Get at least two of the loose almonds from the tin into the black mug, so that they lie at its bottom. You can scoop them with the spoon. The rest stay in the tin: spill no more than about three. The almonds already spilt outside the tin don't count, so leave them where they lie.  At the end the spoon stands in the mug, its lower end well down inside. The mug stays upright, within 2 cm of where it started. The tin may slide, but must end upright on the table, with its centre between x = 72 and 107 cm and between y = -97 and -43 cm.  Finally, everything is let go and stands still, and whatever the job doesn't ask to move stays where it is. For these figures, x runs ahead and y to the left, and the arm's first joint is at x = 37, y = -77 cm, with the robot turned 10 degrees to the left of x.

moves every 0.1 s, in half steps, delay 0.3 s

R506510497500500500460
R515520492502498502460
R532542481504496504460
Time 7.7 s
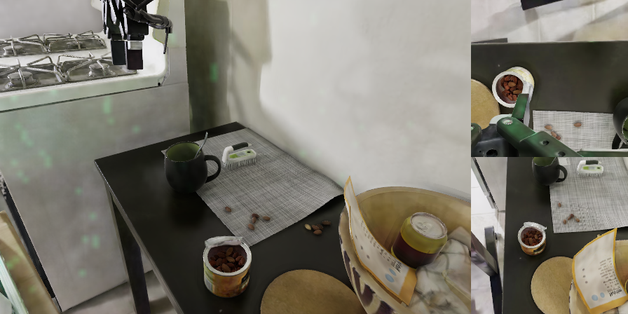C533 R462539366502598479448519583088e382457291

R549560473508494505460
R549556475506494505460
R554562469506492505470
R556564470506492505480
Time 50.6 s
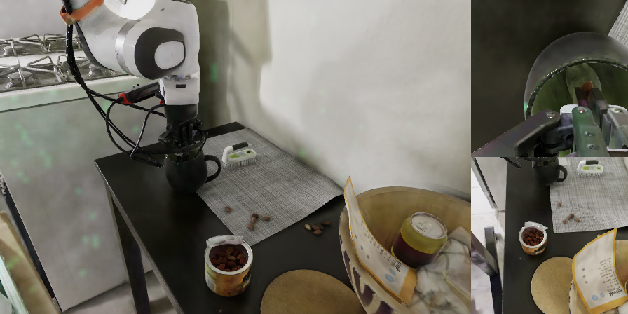C533 R474606409500600499554500584008e427459339

hold
hold
hold
hold
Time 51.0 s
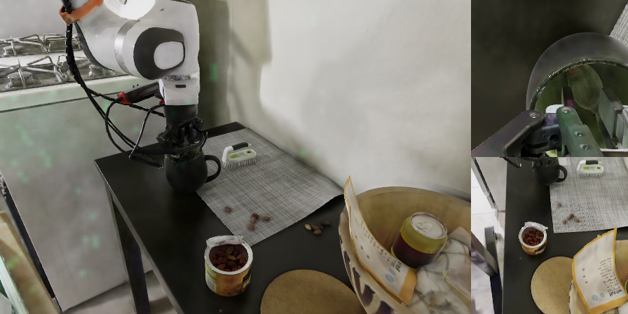C533 R473605409500600500554500584026e427459339

hold
hold
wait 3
R500488502
R500474502
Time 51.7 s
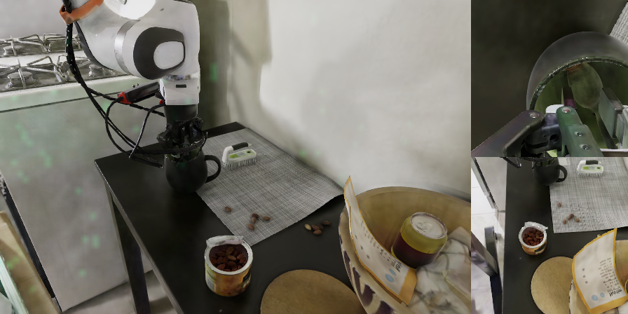C533 R474605409500600500554500584026e427459338

R500440498
R501412492500502500500
R510400465504508504500
R518396440507512507500
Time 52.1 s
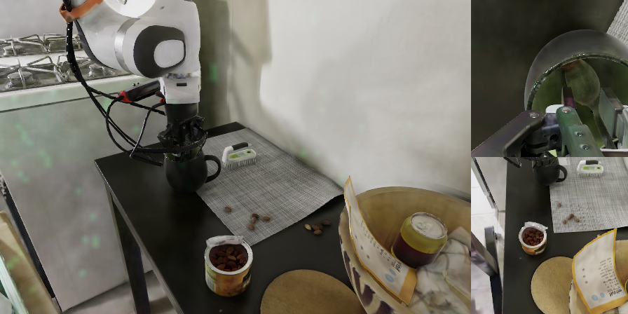C533 R474603409500600501555499584026e426458336

R527424416511516509500
R531452401511518509500
R529474398511518509500
R516490425507512509500
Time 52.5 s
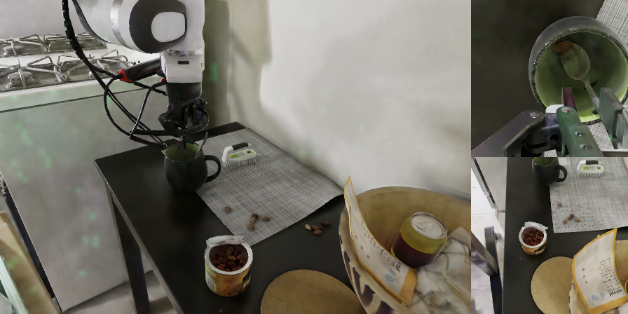C533 R478589404499600505559497581026e421454327

R517496431509512509500
R521500434511514509500
R530504423511516509500
R527502436510512505500
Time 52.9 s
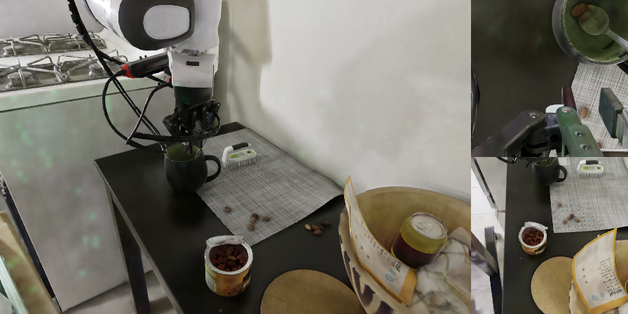C533 R482586391495599511565495576026e417452317

R531502435510514505500
R531502433512514505500
R536502423513516507500
R531502437512514505500
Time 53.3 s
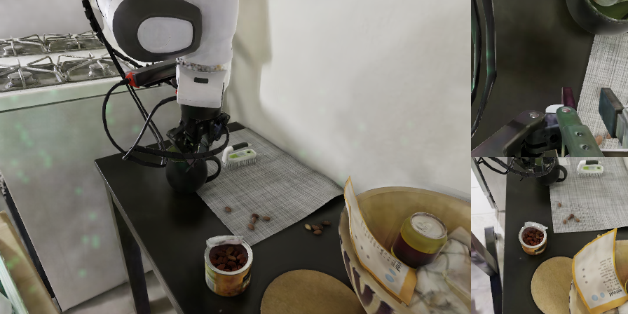C533 R486587380492598517571494570026e417452313

R533506435512514505500
R531510435511514507500
R536514425513516507500
R530512441509512507500
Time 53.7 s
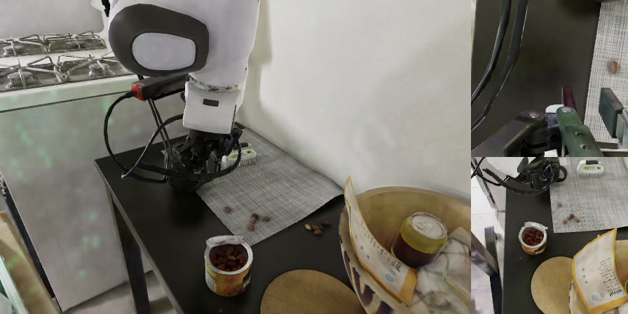C533 R491588370490597524576492564026e417451310

R531516437509514509500
R533524437509514511500
R538532428511516511500
R535530437507512511500
